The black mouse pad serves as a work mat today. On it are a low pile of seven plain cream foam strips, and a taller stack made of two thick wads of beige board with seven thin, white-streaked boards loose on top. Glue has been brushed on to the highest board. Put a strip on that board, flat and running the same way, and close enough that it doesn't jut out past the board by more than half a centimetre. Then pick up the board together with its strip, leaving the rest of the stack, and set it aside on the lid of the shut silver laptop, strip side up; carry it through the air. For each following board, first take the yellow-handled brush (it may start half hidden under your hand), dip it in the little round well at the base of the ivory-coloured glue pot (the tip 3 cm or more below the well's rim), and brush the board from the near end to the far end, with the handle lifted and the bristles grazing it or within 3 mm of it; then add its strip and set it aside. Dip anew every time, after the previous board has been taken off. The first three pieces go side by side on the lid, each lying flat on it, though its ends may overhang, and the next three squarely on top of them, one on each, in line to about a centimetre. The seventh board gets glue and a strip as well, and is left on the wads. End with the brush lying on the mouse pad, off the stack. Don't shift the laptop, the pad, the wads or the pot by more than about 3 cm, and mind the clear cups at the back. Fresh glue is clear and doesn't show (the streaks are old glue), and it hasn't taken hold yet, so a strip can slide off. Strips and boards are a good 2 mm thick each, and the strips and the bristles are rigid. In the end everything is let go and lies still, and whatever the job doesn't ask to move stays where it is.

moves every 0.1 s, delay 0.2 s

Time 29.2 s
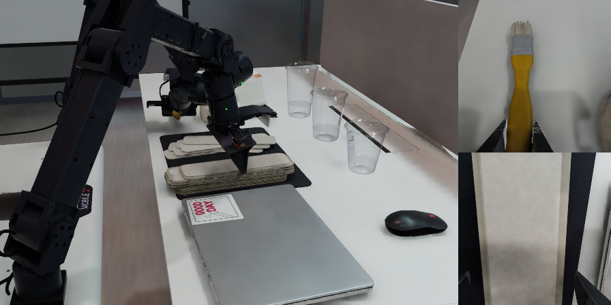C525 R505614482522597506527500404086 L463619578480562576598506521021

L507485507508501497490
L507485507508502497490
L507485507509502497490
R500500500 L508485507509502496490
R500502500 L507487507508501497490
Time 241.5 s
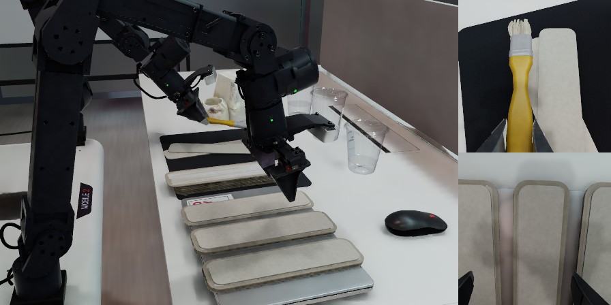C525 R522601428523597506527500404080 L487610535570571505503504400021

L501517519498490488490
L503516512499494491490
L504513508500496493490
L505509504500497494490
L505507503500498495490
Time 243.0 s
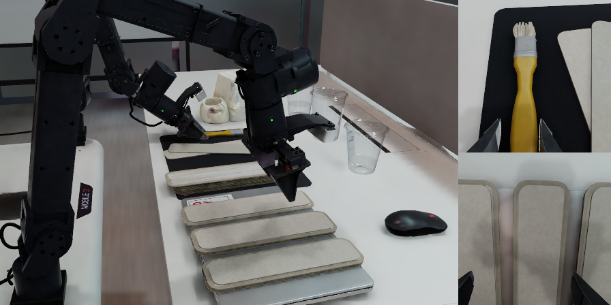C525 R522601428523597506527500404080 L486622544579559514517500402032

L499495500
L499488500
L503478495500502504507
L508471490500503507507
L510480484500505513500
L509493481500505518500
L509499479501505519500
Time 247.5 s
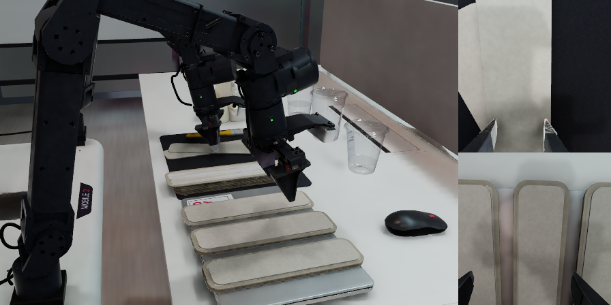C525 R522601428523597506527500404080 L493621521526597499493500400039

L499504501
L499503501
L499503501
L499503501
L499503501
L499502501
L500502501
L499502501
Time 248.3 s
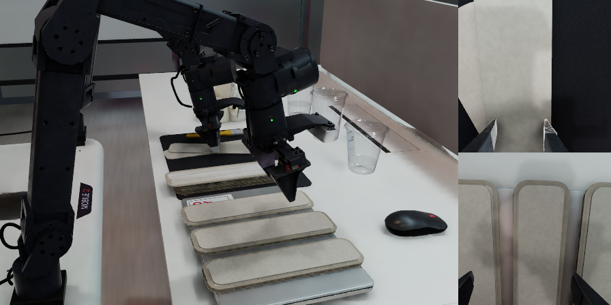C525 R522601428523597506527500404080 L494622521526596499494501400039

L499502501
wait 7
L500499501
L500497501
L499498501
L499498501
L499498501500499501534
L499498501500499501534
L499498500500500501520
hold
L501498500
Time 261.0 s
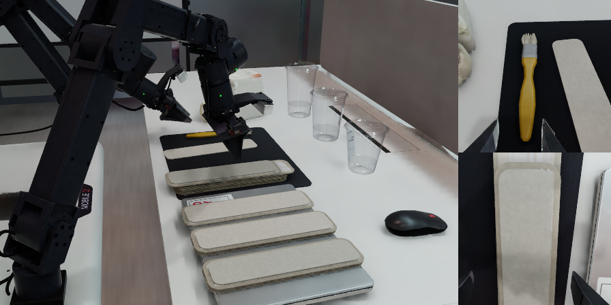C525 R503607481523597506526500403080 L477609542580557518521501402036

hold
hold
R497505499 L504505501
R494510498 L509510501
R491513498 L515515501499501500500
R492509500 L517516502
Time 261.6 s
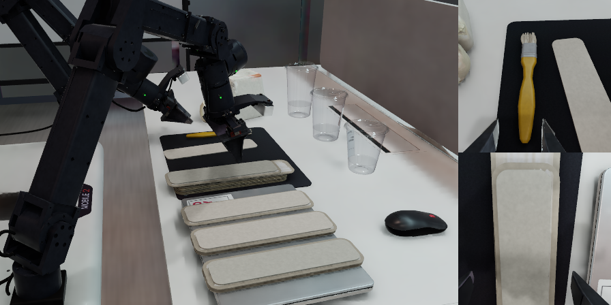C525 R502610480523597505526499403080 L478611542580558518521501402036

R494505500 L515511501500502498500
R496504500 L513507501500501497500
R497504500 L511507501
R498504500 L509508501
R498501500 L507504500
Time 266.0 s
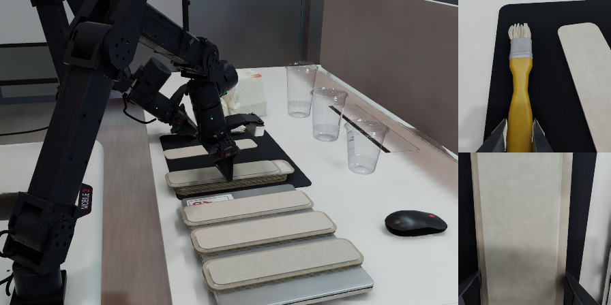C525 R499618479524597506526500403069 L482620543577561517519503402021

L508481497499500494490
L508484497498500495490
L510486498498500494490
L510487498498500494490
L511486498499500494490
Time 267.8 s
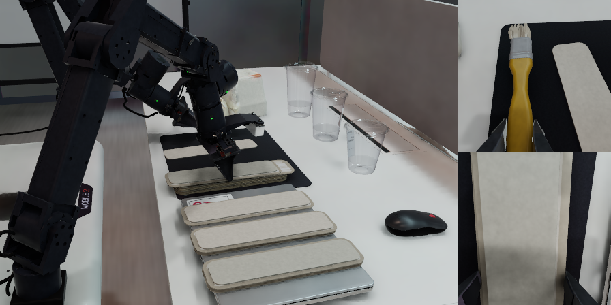C525 R498618479524597505526499403069 L484614543581557516519501402021

R502470492
R503470486
R502481489
R500492496
hold
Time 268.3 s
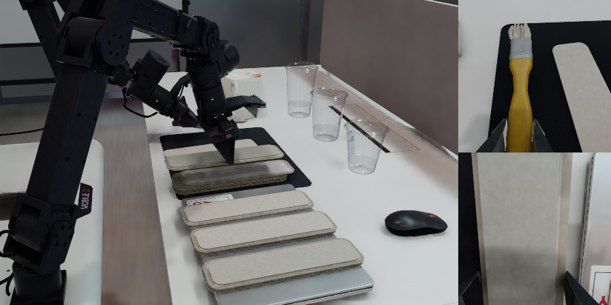C525 R500606476525597506525500403069 L484614543580557516519501402021

hold
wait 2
R502500493 L496494501499499504490
R504501485 L492487502498499507490
R507502474 L486481505497497513490
R510502468 L480481507495496519490
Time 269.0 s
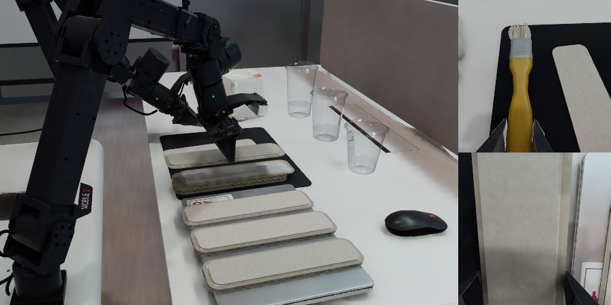C525 R500606473523597505526499403069 L484610543580558516520500402021

R511502466 L477480510494495522490
R511502467501500500500 L476482511494495523490
R511503468 L478482513494495523490
R510505467 L480481514493495523490
R509510470500500500500 L482482517493495523490
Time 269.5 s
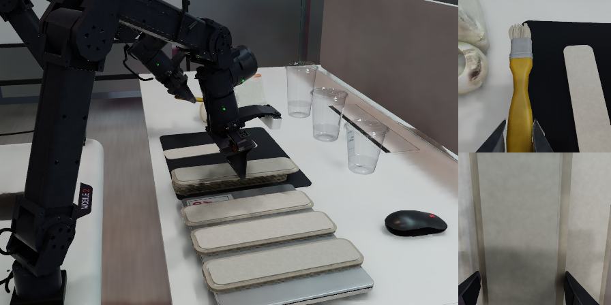C525 R505607456523597505524499403069 L478597548560578517528499404021

R509514473 L483483518493496523490
R507516483 L485484520493497523490
R504515491 L487486519494497521490
R503511497 L488492512495498516490
R502509499 L489495509495499513490
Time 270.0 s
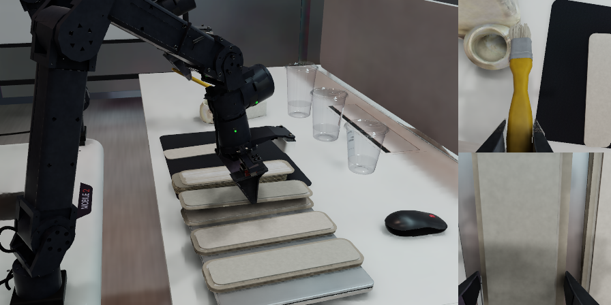C525 R509613444523597504523498403069 L475586559532594513538499408021

R502507500 L492495508495499511490
R500508500 L493495509496499510490
R500508500 L493496506496500509490
R500506500 L492498502497500507490
R501504500 L493499501497500506490
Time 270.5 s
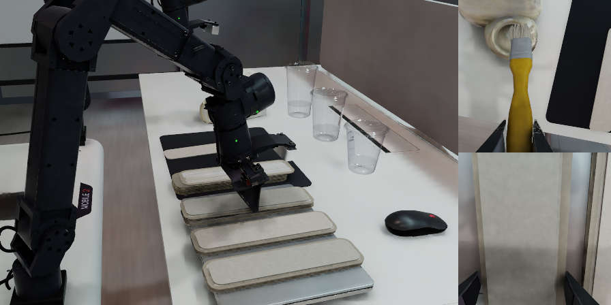C525 R509616444524597505524499403069 L474583565519598509541501409021

R500504500 L494498502497500506490
R500504501 L494498504497499506490
R500503501 L494498503497500506490
R500503501 L494498502497500506490
R500502501 L493499500497500505490
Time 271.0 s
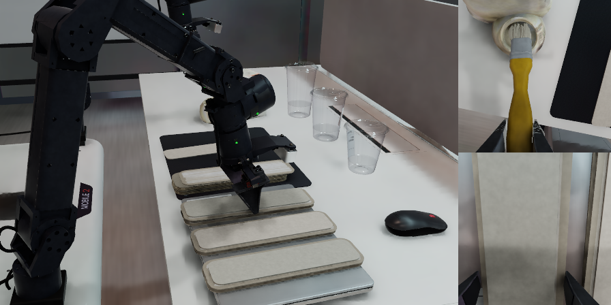C525 R510617444523597505524499403069 L474581568513599507542501409021

L493500498498500504490
L493500497498500503490
L494501497498501502490
L494501497498501502490
L494501497498500502490
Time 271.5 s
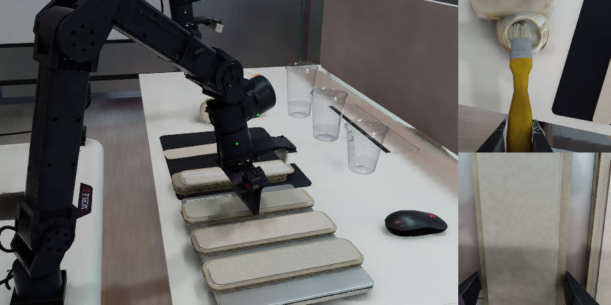C525 R510617444523597505524499403069 L474581568511599507543501410021

L495501497
L496500498
L498500499
hold
hold
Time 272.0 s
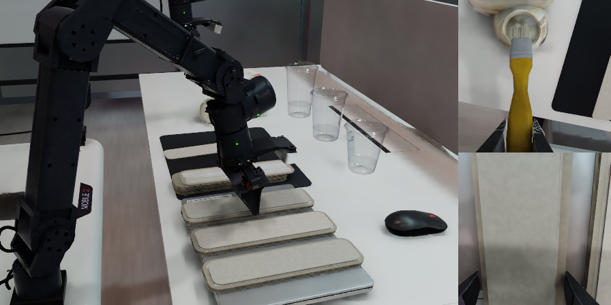C525 R510617444523597505524499403069 L473581568509599505543501410021

hold
R499500499500500500514 L503506501499500503490
R499500499500500500512 L507513503498500506490
R500500499500500500507 L511520504496500509490
R502498500 L513523505496500510490
R501490500 L511520504496500509490
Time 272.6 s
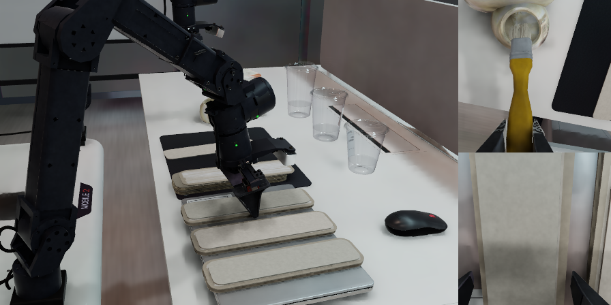C525 R509618444523597505524500403080 L475585569503600502543501410021

R501482500 L509516503497500508490
R499473494 L506512502497501506490
R497467487 L505510502498501506490
R494470478 L503506501499500504490
R493475472 L500502500
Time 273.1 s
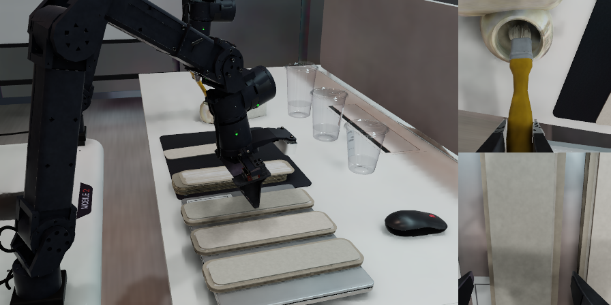C525 R509609442523597506524500403080 L479593571491600496542500409021

R491479469
R491480468
R491480469 L496493499501501498490
R491481469 L493487497502501495490
R490481469 L489477495505500490490
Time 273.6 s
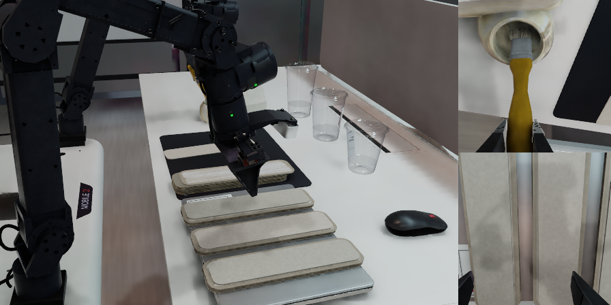C525 R507598428524597506523500403080 L479593570490599496542500409021

R490481469 L487472494506500487490
R490481470 L487475487505503487490
R491481471 L488482480504506489490
R494488484 L491494472502510493490
R497495495 L494502468501512495490
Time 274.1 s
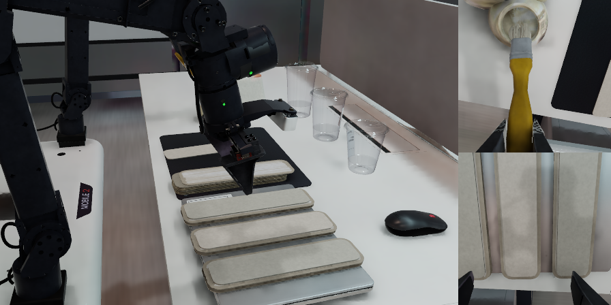C525 R504589413523597505523500403080 L472582565507600503540500408021

L495506466500513497490
L495505467500513497490
L495505467500513496490
L495505466500513496490
L495505466500512496490
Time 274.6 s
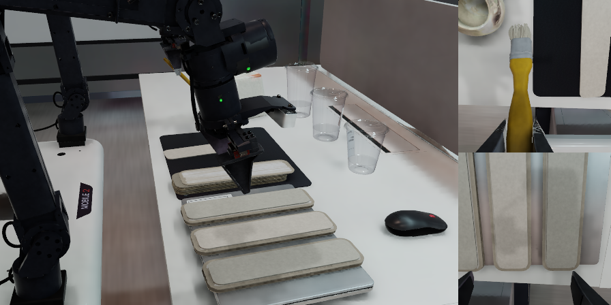C525 R503588411523597506523500403080 L468584548513599502520499402021

L496506466500512497490
L495506467500511497490
L495505467500511497490
L495505468500511496490
L496505467500511496490
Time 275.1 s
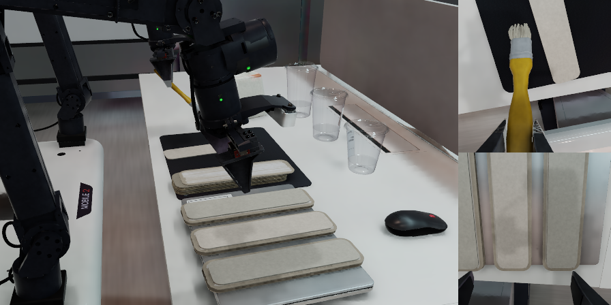C525 R503587411523597506524500403080 L464586531516599498498498400021

L496505467500511496490
L496505467500511496490
L495506467500511496490
L496506466500511496490
L496505466500511496490
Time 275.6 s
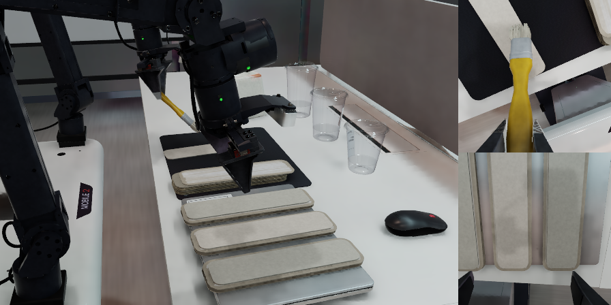C525 R503587411523597506524500403080 L461589514519598493477498403021

L496505466500511496490
L496506465500511496490
L496506465500511496490
L499504478500507497490
L500505482500505497490
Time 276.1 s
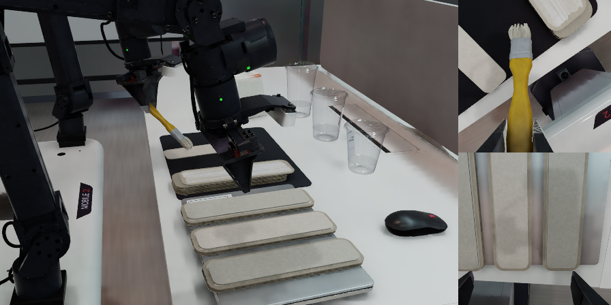C525 R503587411523597506524500403080 L457591497521597489457499410021

L500507481500504497490
L499507479500505498490
L500507483500503498490
L501506487
L502506489499501498490
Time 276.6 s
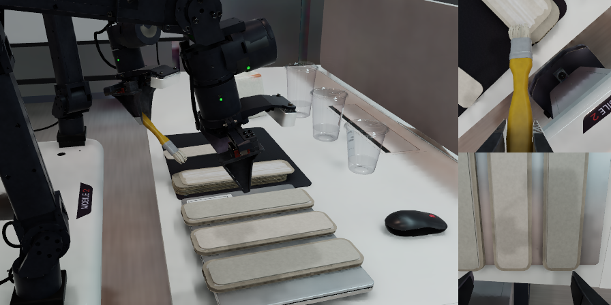C525 R503587411523597506524500403080 L456594489522597487449500414021

L501505491
L502503493
L502504493
L502505493
L501506493
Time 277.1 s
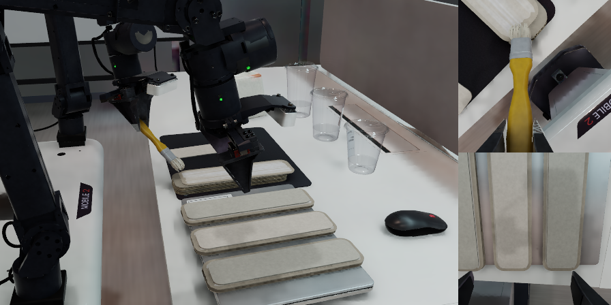C525 R503587411523597506524500403080 L455596486522597486448500415021

L502505494
L503503496
L503501497
L503501498
L503501498
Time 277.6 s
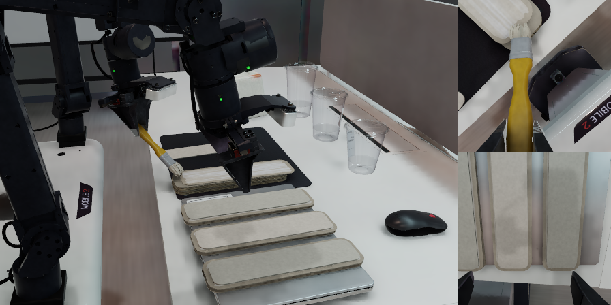C525 R503587411523597506524500403080 L455598484522597486448500415021

L503501499
L503501499
L502500499
hold
hold
hold
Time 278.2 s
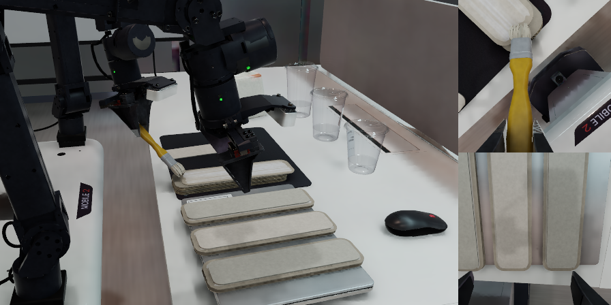C525 R503587411523597506524500403080 L455598484523596486448500414021

L504502503
L507504506
L513504507
L518502505
L525500504
L530499505
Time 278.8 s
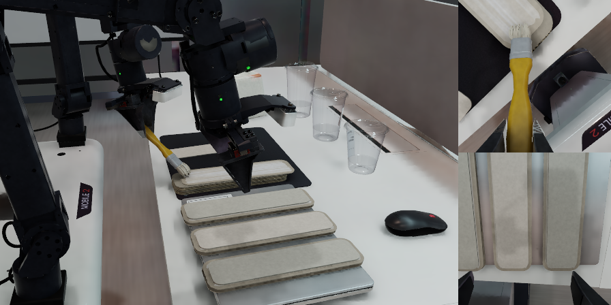C525 R503587411523597506524500403080 L460599486523596488449501414021

L534498506
L535498506
L535498506
L535499506
L535499506
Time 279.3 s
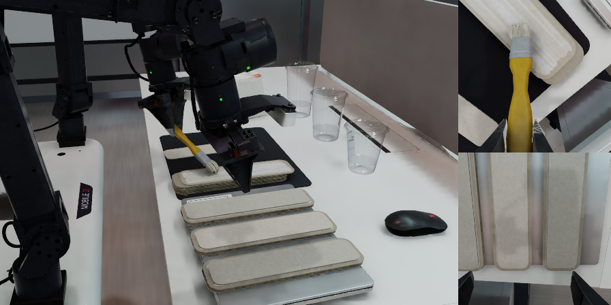C525 R503587411523597506524500403080 L476600490523596488450501413021

L535499507
L534498507
L533498507
L531498507
L526499506
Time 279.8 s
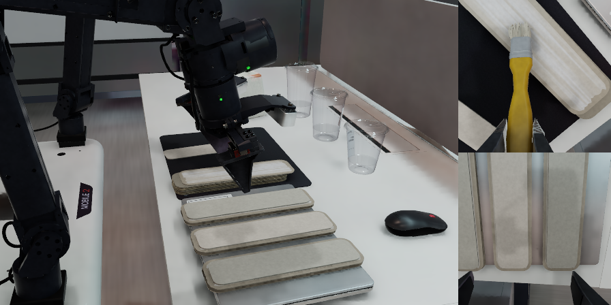C525 R503587411523597506524500403080 L494600495524596487450501414021

L518499504
L514498502
L512498502
L511499502
L508499501
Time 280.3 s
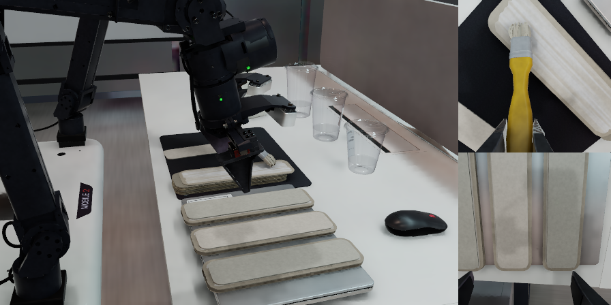C525 R503587411523597506524500403080 L505600498524596487449501414021

L506498501
L506498501
L506499501
L505499501
L504498501
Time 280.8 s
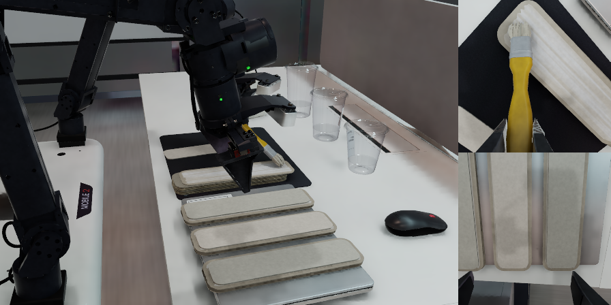C525 R503587411523597506524500403080 L509600499523596487449501414021

L503498500
hold
hold
L499499499
L499499499
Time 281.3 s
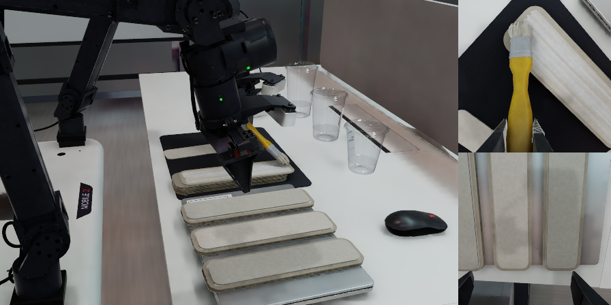C525 R503587411523597506524500403080 L510600499523596487449501414021

hold
hold
hold
hold
L499492501
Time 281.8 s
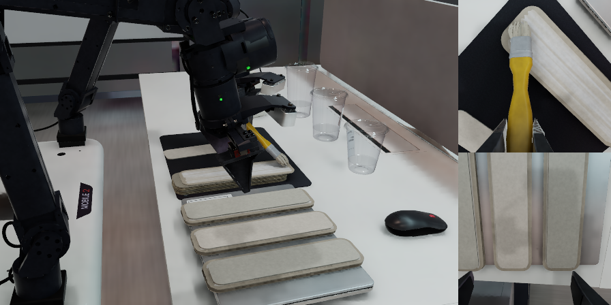C525 R503587411523597506524500403080 L510600499523596486448500414021

L499484502500499499490
L493486513499494494490
L486492524498489489490
L487499531498485485490
L492505531498484483490
L493508530497484483490
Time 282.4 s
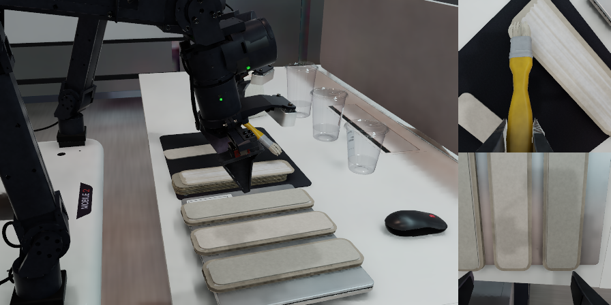C525 R503587411523597506524500403080 L504597506532594487457503410021

L493508530497484483490
L492507530497484482490
L492507530497484482490
L492506531497484483490
L493506531497483483490
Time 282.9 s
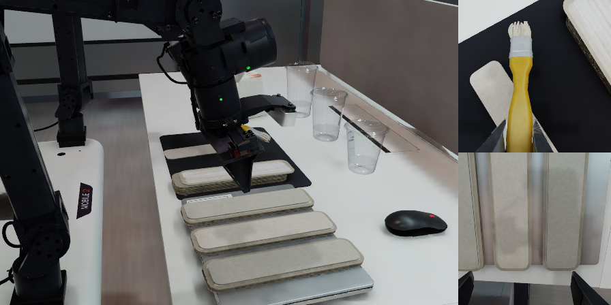C525 R503587411523597506524500403080 L495603520554584495480507402021

L492506531497483482490
L491506531497484482490
L492508531497485483490
L492510530497485483490
L495514524498487486490
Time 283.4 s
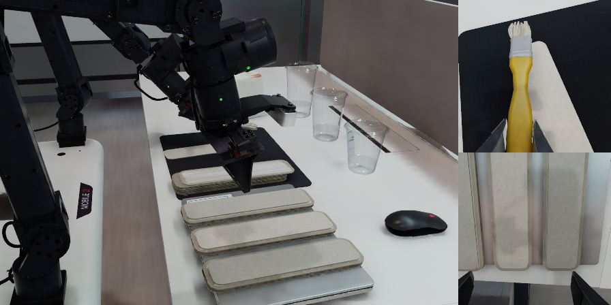C525 R503587411523597506524500403080 L488610534571570507505505400021

L498516519498490487490
L501516512499493490490
L502513507499496493490
L505508504500497494490
L504507503500498495490
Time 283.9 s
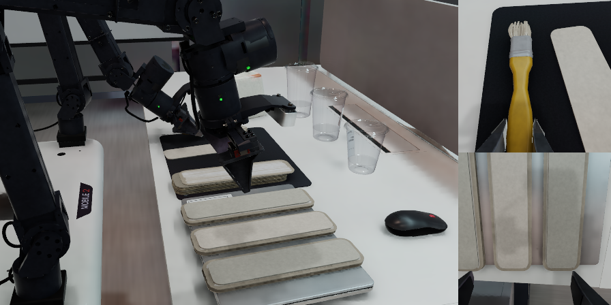C525 R503587411523597506524500403080 L484621542578561515518502402021

L503502502500498496490
L500501502
L498501502
L498501502
L498501502500499500514
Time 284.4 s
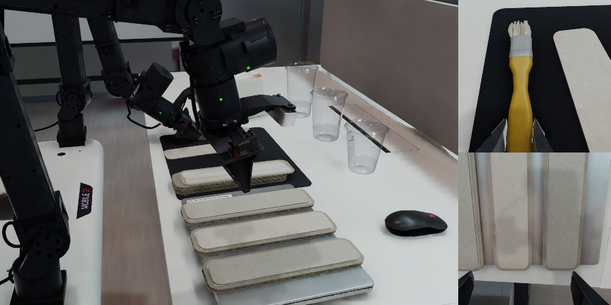C525 R503587411523597506524500403080 L486622542580558516519501402021

L498501502500499500512
L498501501500499500509
hold
hold
hold
L499494501
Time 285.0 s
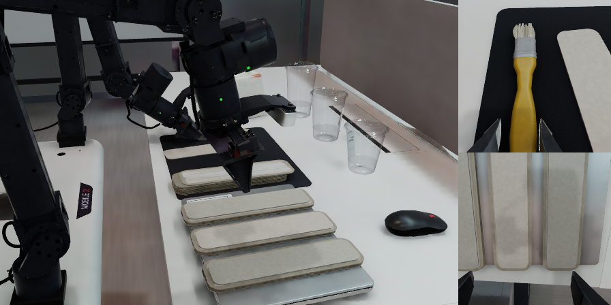C525 R503587411523597506524500403080 L485622543580557517520501402032

L499488501
L503479496499499505508
L506475491498499509508
L506484487497498515500
L503496485497497520500
L504501484496496521500
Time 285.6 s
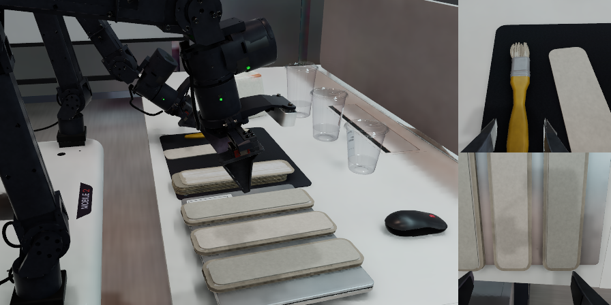C525 R503587411523597506524500403080 L488613540575564516521499402039

L504501485496496520500
L505501485496496520500
L505500484496496519500
L501500489497497513500
L500499491497498511500
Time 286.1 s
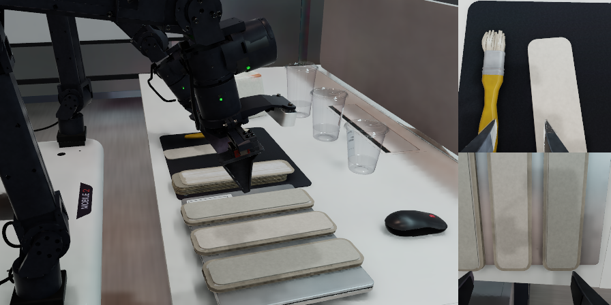C525 R503587411523597506524500403080 L493613532551585514526500403039

L502498491498498511500
L504497489497498511500
L501499492498499509500
L500499494498499507500
L501498494499499507500
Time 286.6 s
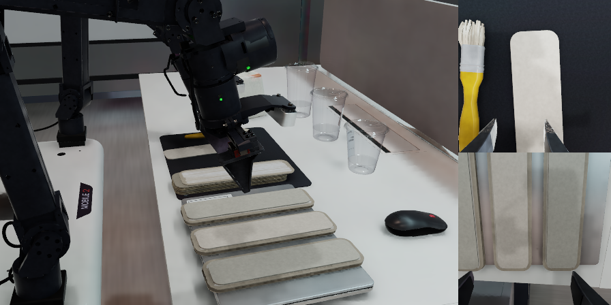C525 R503587411523597506524500403080 L494613528536593510529500404039

L502497493498499507500
L501497492498499507500
L500498494499499506500
L499498496499499504500
L499498499
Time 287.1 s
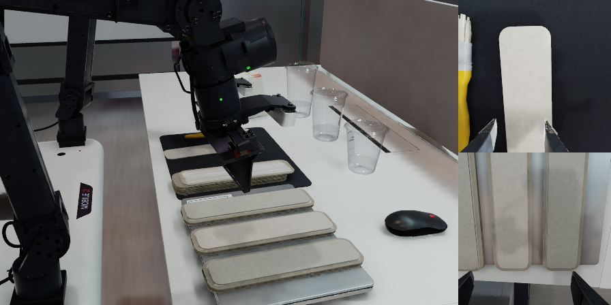C525 R503587411523597506524500403080 L496612525526596509530500405039

L499498499
L500498500
L500498500
L500497500
L500498500
hold
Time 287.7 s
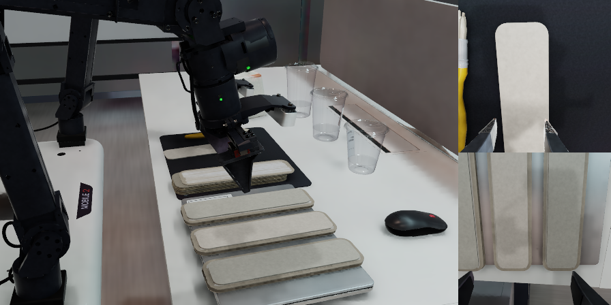C525 R503587411523597506524500403080 L496612525524597508531500405039

hold
L497504499
L494509497
L491514496500499500500
L492513496
L495509497
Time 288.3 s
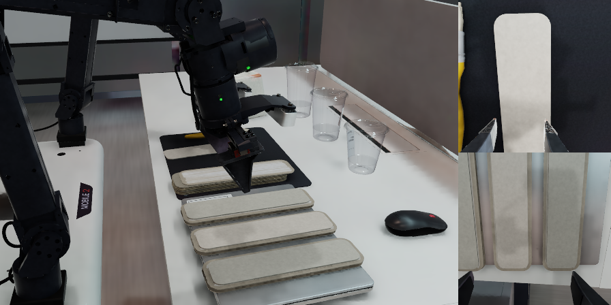C525 R503587411523597506524500403080 L493616524523597508531501405039

L498507497
L498507498500499498500
L497506499
L498506499
L500506499
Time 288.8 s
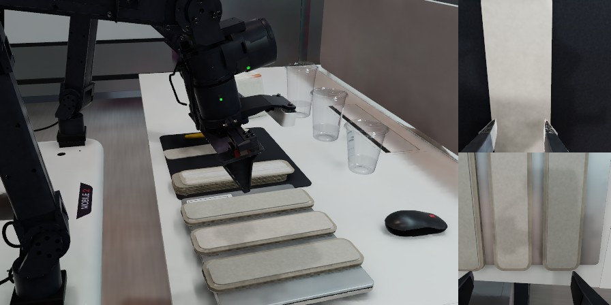C525 R503587411523597506524500403080 L490620523523597508533500405039

L501505500
L501505501
L500506501
L500505501
L500503501
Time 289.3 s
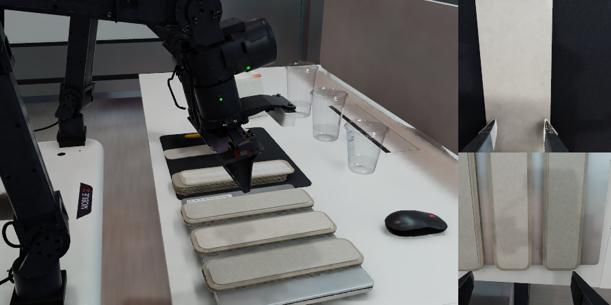C525 R503587411523597506524500403080 L490622522524597507533499405039

L500503501
L500503501
L500503501
L500502501
L500502501
L500502501
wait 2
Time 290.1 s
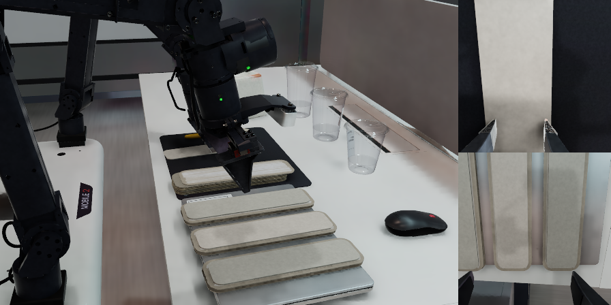C525 R503587411523597506524500403080 L490622522524597508532500405039

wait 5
L500499500
L500497500
L500498500
L499498500
L500498500500500500533
L500498500500500500533
L499498500501500500520
hold
L499499501
